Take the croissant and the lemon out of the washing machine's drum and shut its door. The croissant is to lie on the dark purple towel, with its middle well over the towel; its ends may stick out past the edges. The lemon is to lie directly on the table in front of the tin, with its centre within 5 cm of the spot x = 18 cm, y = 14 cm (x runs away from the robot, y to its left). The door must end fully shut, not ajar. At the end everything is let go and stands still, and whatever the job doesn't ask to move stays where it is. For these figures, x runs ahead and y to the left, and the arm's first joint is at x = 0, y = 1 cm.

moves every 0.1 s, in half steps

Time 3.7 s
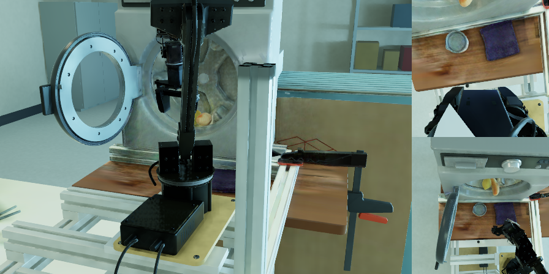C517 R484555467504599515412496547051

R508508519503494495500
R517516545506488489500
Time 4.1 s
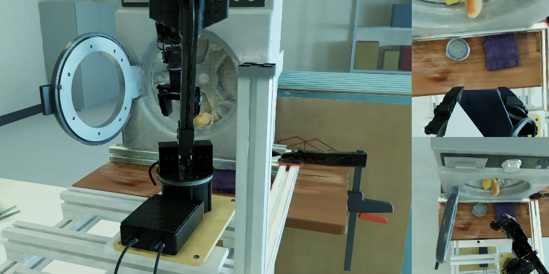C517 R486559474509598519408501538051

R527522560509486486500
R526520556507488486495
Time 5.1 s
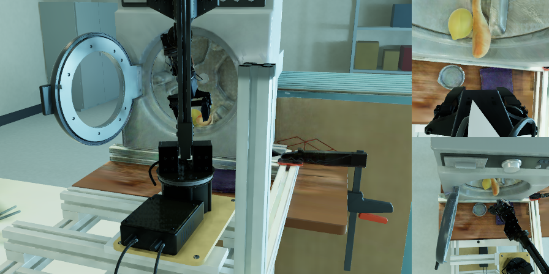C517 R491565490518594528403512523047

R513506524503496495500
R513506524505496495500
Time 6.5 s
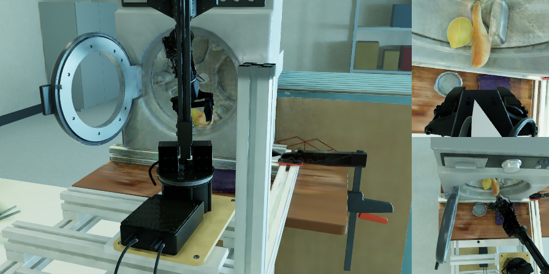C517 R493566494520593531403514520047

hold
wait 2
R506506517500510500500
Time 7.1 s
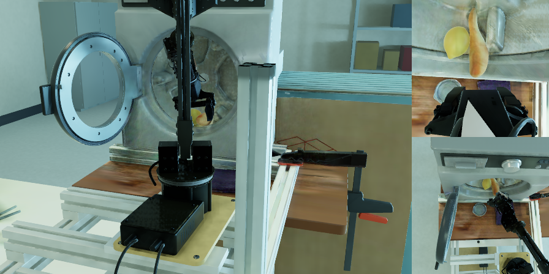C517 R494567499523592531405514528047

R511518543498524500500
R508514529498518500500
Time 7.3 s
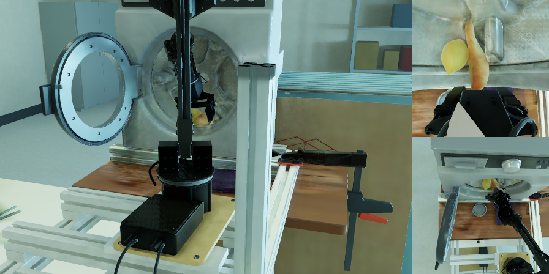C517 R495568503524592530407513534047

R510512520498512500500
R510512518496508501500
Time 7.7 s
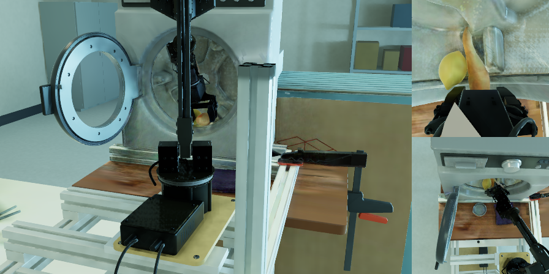C517 R497570508525592528408513538047

R506508507
R506508509
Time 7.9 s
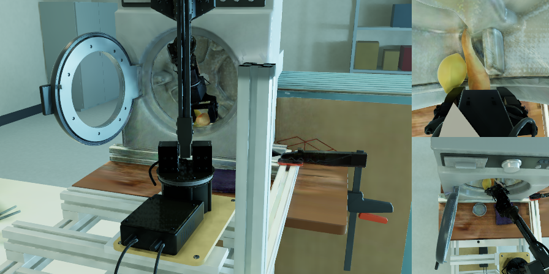C517 R497571509526593528409513539047

R508510509
R508508509
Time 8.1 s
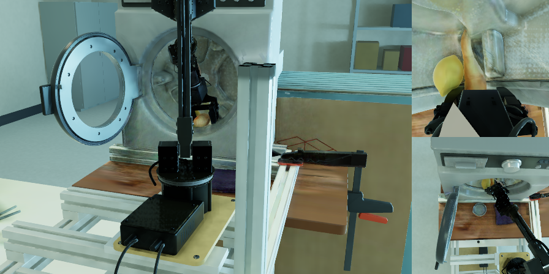C517 R498572509526593527409514540047

R505504505
R505504503
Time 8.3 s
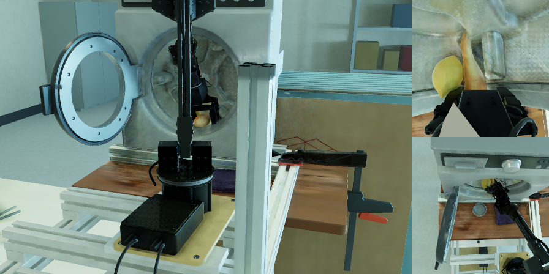C517 R498572510526593527409514540047

R502502502498500498460
R502502502498500500460
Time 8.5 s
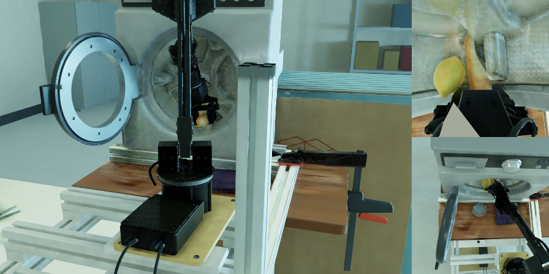C517 R498572510526593527409514540032

R502500500498502500468
R502500500500502500470
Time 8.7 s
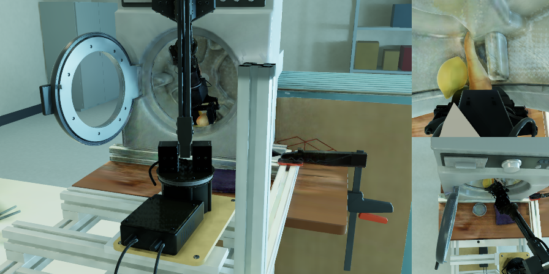C517 R498572510526593527409514539032

R502500500500502500470
R502502498498502500470
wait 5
R498482488
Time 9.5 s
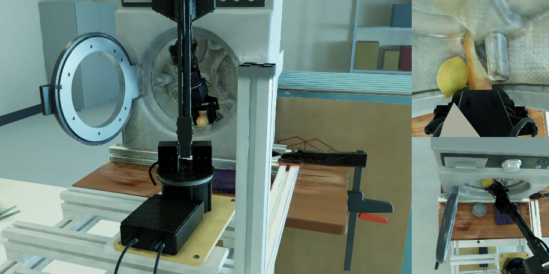C517 R498572510526593527409514540032

R493466475
R490466453500496502490
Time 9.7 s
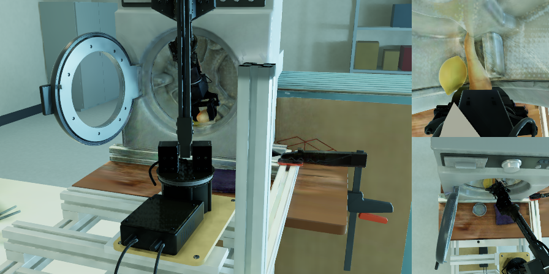C517 R498568508527593527409514540032

R485470436503488505490
R484478442501490506490
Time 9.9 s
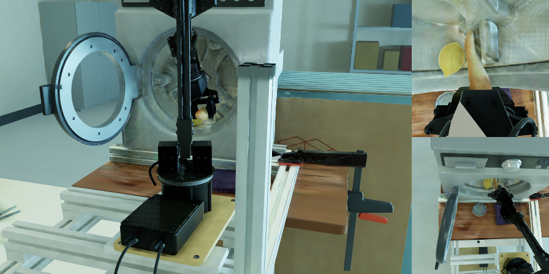C517 R497566502524593528408513537032

R486488442502488508490
R484498432502484510490
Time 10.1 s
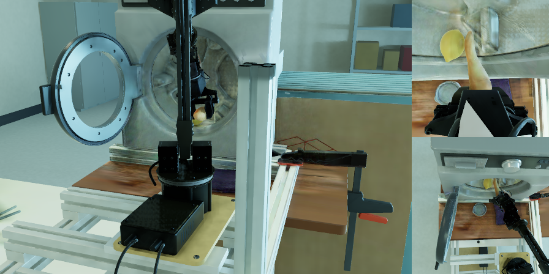C517 R496565496520594529406510532032

R486498429504486509490
R487496435506488509490
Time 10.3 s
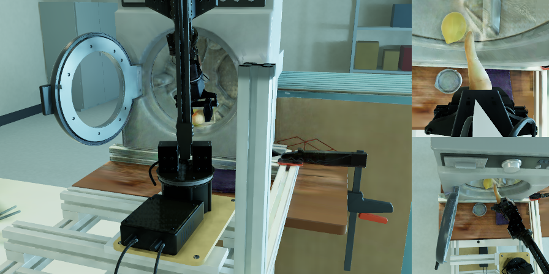C517 R494565489516594531404507527032

R488498443506490509490
R492498451504492507490
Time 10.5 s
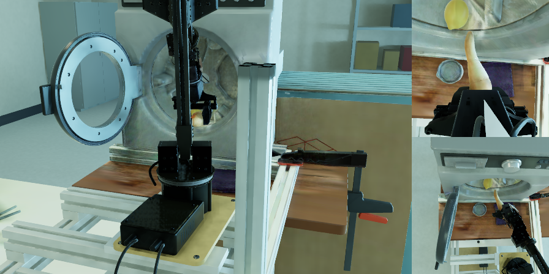C517 R493565484512594532403504524032

R492498463503492505490
R494500471503494504490
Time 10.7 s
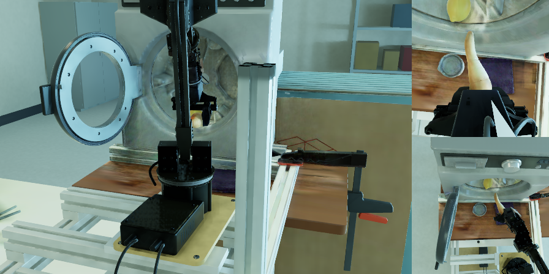C517 R493565480510594533402503521032

R495500475501496504490
R493502477
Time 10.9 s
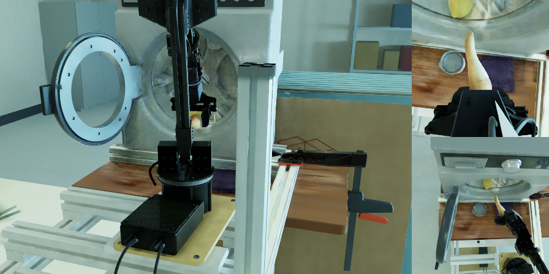C517 R493564479509594534402502520032

R496500480501496504490
R494502481
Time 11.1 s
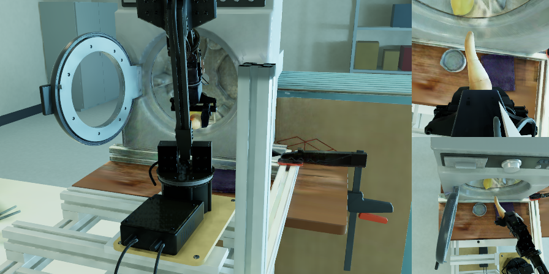C517 R492564477507593535402501518032

R496502480500498502490
R496502478500496502490
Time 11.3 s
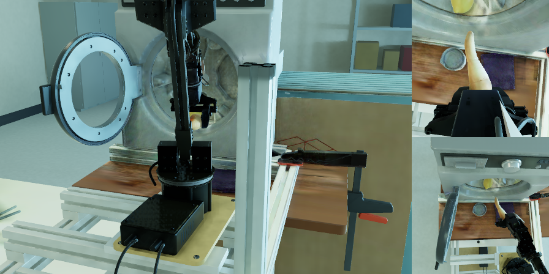C517 R492564476507593536402500518032

R494502481
R495502487
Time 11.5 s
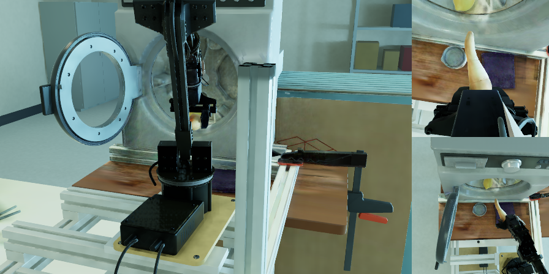C517 R492564475506593536401500517032

R498504492
R497504495
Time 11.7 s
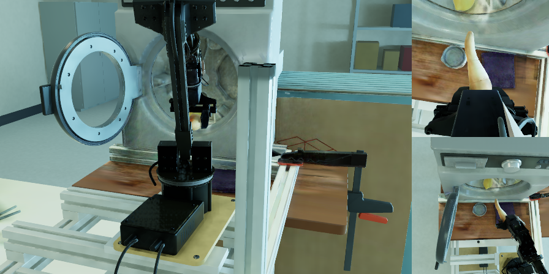C517 R492564475506593536401500517032

R497502495
R496504493
R497504495
R497502495
R496504493
R496504493
R497504495
R497502495
R497502495
R496504493
R513522493496490503490
R527540492496480503490
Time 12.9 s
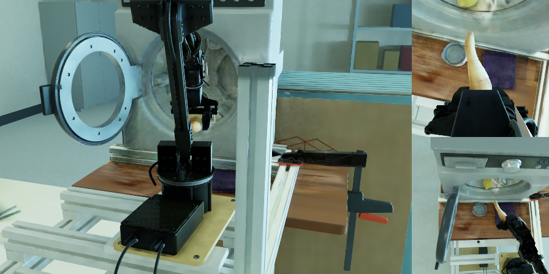C517 R493566474503593536400500509032

R541554492496480501490
R545560491494480501490
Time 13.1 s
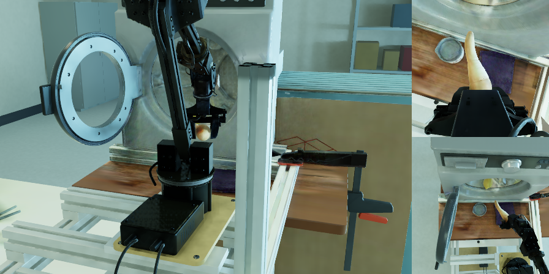C517 R498571474500593535400501499032

R539550492495484503490
R537552492495486503490
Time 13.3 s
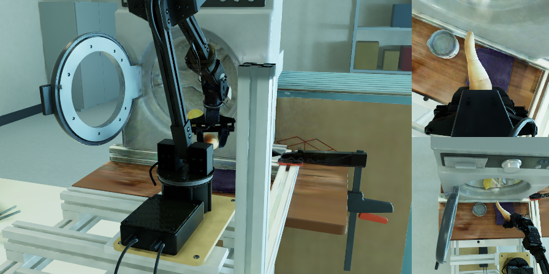C517 R502576474497594534400500491032

R540556494496482501490
R535554491494486501490
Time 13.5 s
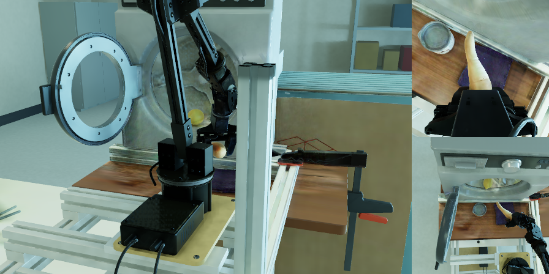C517 R506581474495594533401500483032

R521550492496494503490
R511544496498496502490
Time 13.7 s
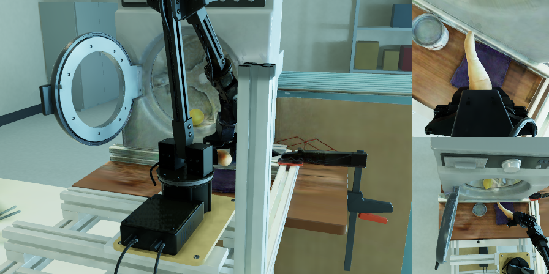C517 R508586474494594533402500481032

R505538495
R504530497
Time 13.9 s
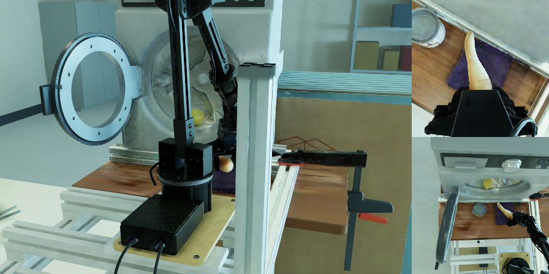C517 R509589475493594533402500480032

R501526496
R499520496
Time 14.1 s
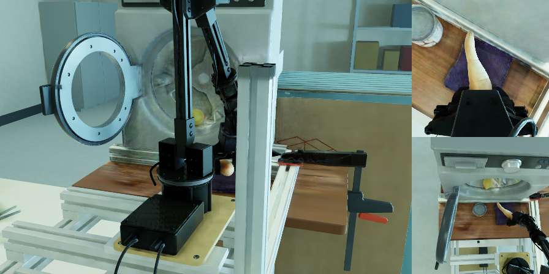C517 R509591475493594533402500480032

R499518496
R500518498
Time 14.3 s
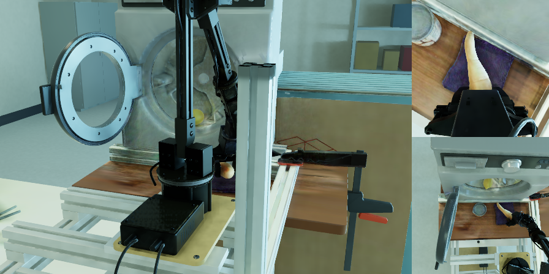C517 R509593475493594533402499480032

R499518496
R499516496
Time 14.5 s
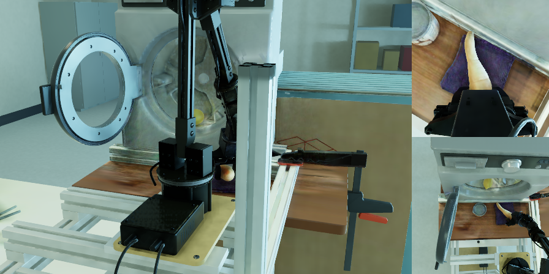C517 R509594475493594533402499480032

R499512496
R497506496498500500521
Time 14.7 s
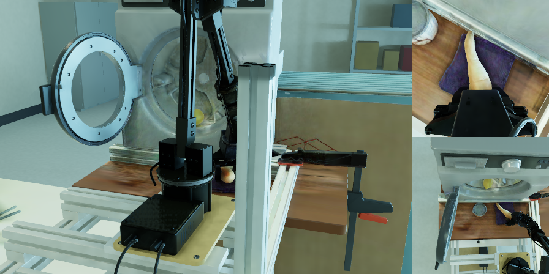C517 R510595475492594532402499480032

R497502496498500500521
R497502496500500500517
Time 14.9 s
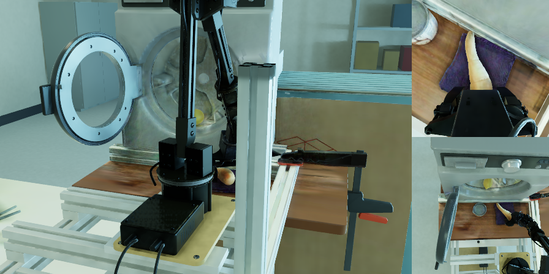C517 R510595475492594532402499480048

hold
hold
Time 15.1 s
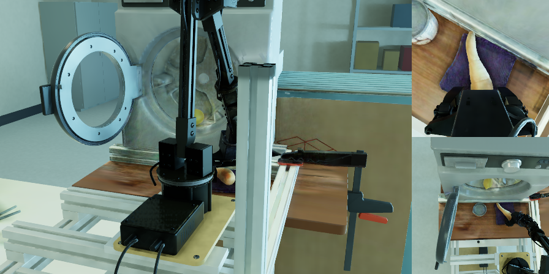C517 R509595475492594533402499480050

hold
hold
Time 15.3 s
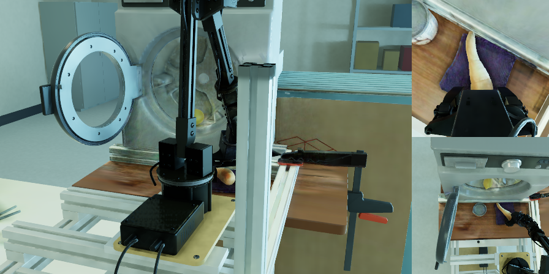C517 R509595475492594533402499480050

hold
hold
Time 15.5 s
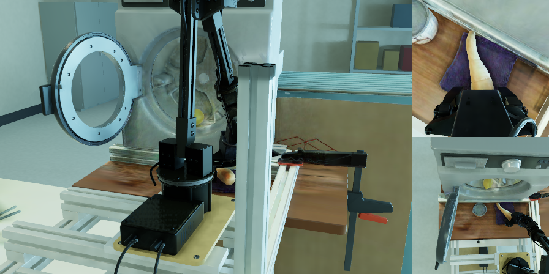C517 R509595475492594532402499480050

hold
hold
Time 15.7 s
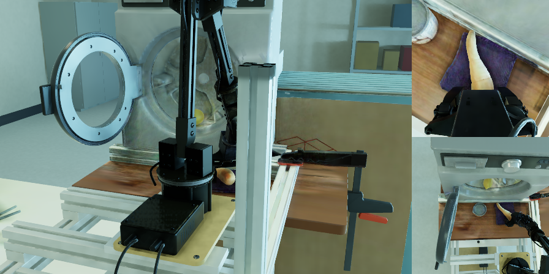C517 R509595475492594532402499480050

hold
R503478493
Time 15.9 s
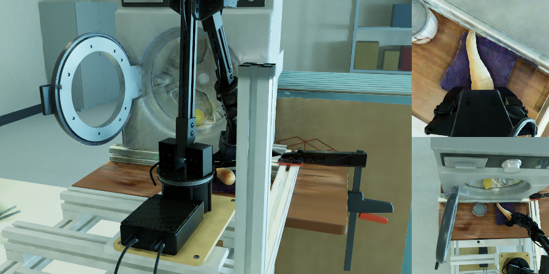C517 R509595474493594532402499480050

R503458487
R498432492502506500500
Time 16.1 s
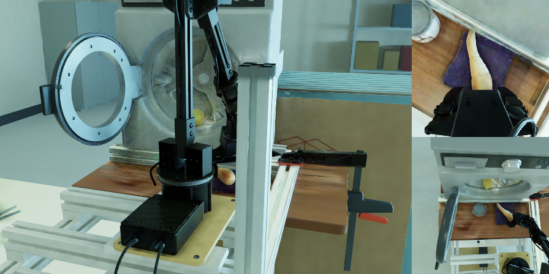C517 R510591473493595531402499482050

R496420499504512499500
R487432527510518498500
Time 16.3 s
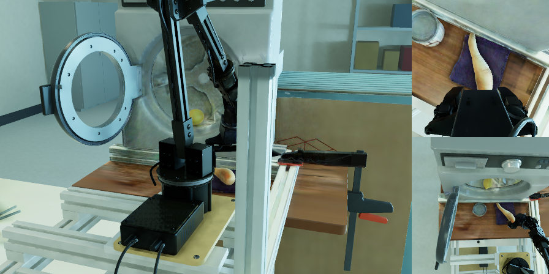C517 R509584472495594532400498491050

R477450550510526500500
R470458561510524500500
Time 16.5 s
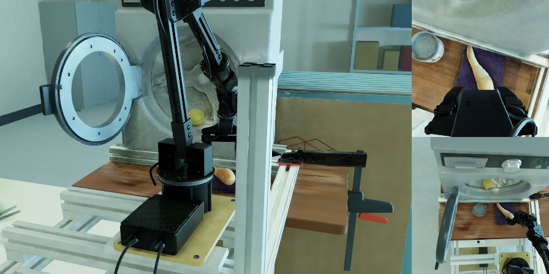C517 R507580477498594535400496503050

R467462560512524498500
R467462560512524498500
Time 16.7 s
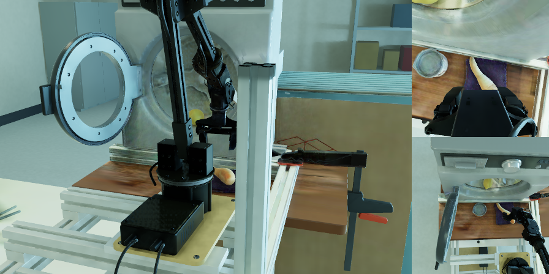C517 R504577482502593537401496516050

R466458564512524498500
R466458564512526498500
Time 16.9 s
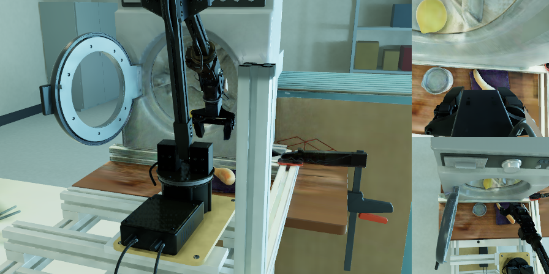C517 R502572488508591541404496528050

R467462558510524500500
R474478534504510499500
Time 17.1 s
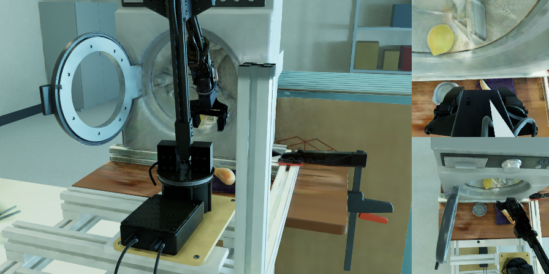C517 R500569493511589544407494535050

R477482529502510500500
R482480530504516499500
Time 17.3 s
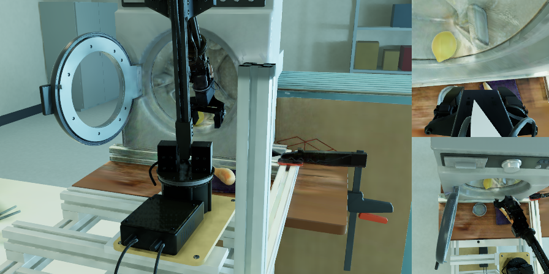C517 R498568496513589544409493541050

R480478533505514497500
R482484524502510498500
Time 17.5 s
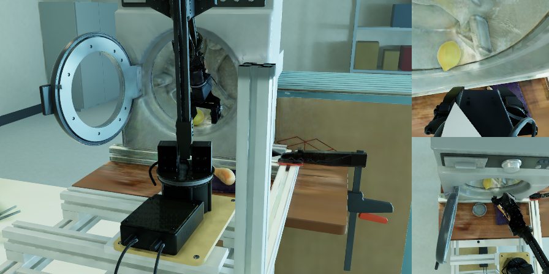C517 R497566499516588545412493546050

R484486520502506500500
R487486517502506500500
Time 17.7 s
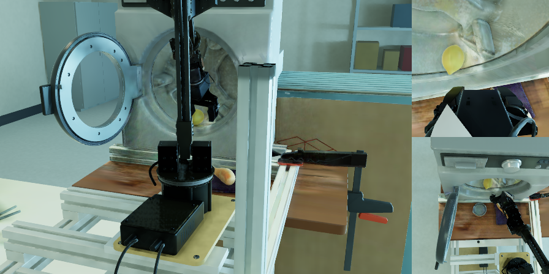C517 R496565500517588545413492549050

R491488516502506498500
R489490515502506498500
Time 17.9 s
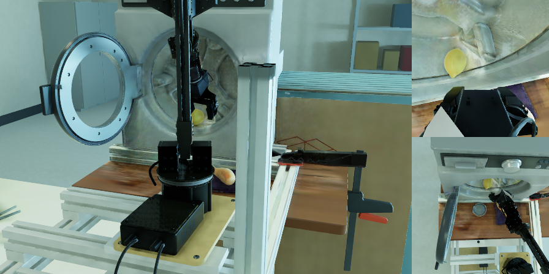C517 R496564502518587545414492551050

R490488512502506498500
R490488512500504498500
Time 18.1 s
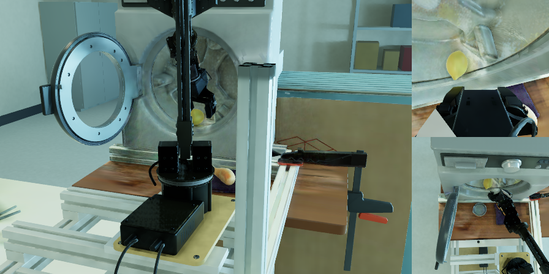C517 R495563503520587545416491553050

R492490512500504498500
R493494507
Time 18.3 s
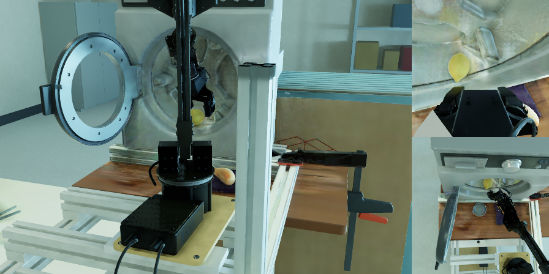C517 R494563504520587545417491554050

R495496503
R496496503
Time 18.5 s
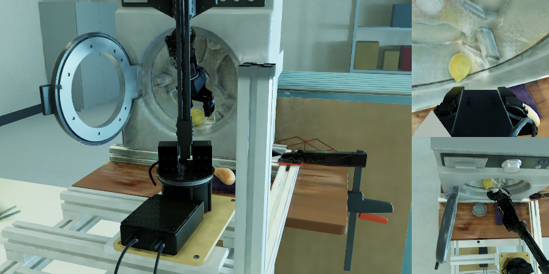C517 R494563504520587545416491554050

R496496503
R496496501
R496494501
R498496500
R498494502
R496496501
R496496501
R496494501
R498496500
R496494501
R494502522
R492508540
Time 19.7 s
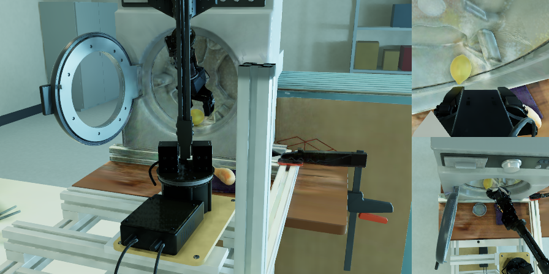C517 R494564506520587545417492555050

R490514553
R490514553
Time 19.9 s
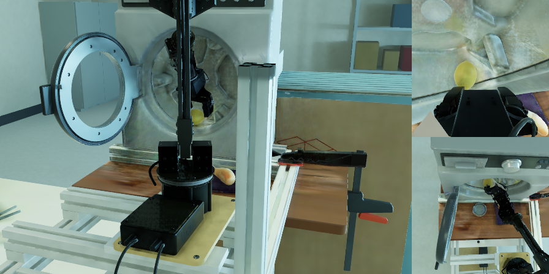C517 R494565510521587544417492555050

R490510543
R490512533
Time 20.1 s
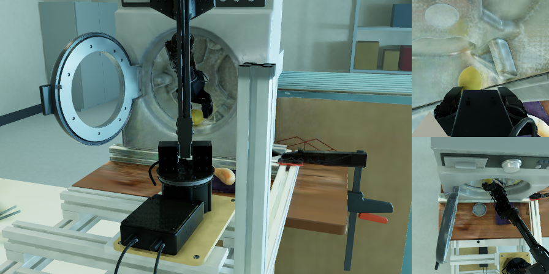C517 R493567514521588543417493555050

R491512528
R491514524
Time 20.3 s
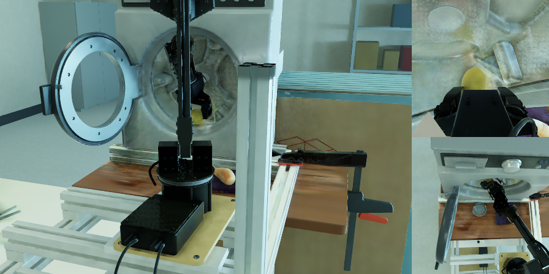C517 R493569517521588543417493555050

R493512518
R493506516
